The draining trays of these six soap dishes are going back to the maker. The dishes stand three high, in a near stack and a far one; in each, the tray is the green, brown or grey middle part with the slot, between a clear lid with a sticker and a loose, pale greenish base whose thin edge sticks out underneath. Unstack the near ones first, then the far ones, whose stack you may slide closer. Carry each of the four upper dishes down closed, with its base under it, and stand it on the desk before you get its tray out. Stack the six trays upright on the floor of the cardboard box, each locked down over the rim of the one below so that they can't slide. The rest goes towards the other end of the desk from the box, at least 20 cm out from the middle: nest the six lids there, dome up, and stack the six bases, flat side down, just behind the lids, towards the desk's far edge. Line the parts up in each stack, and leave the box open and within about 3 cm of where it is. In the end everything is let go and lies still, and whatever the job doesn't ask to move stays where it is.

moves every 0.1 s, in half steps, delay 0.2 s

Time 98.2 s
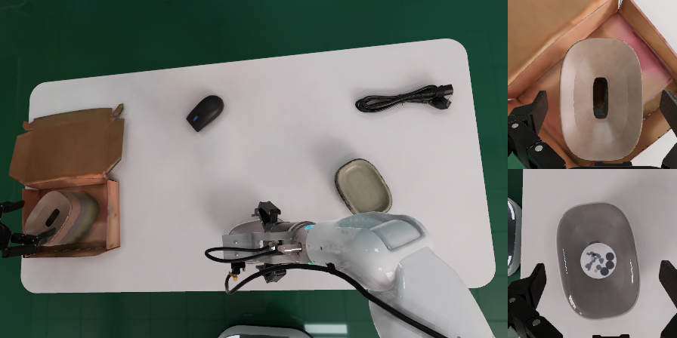C578 R466696237454589495487499599103e537592198 L343691253525590535581501441102e326586165

hold
hold
R506500500
R506500500
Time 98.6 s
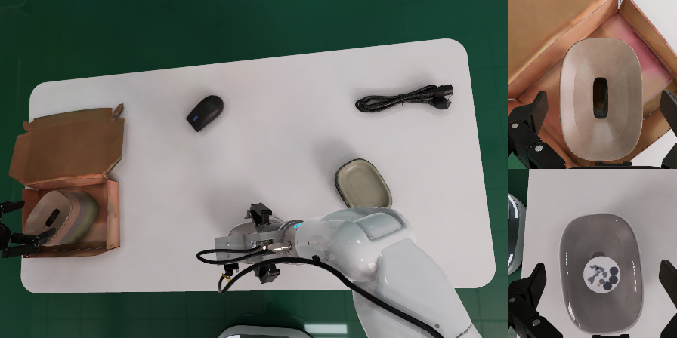C578 R464696236454589493486500599103e534592200 L343691253525590535581501441102e326586165

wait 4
R503514497500492500500
R503526494500484500500
R494534491499490501500
R487540493
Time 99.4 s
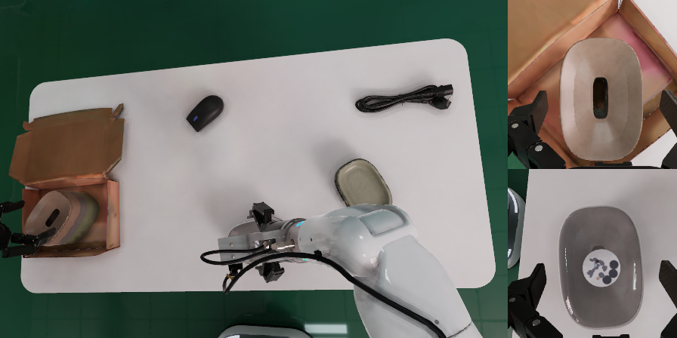C578 R467699237456589492480499598103e532593200 L343691253525590535581501441102e326586165

R490536496
R492528497
R492522500
R492522497
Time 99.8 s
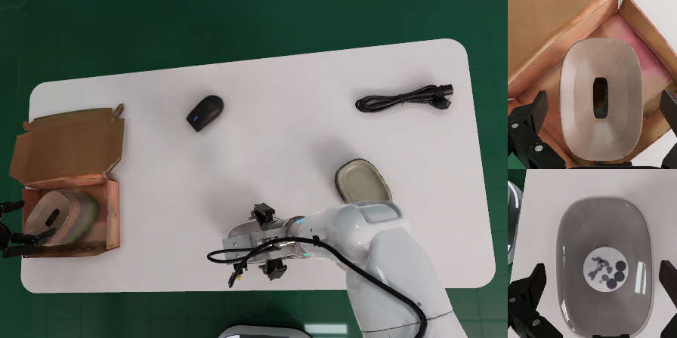C578 R466705236456589490478500598103e528596201 L343691253525590535581501441102e326586165

R492522497
R493524499
R493524499
R492522497
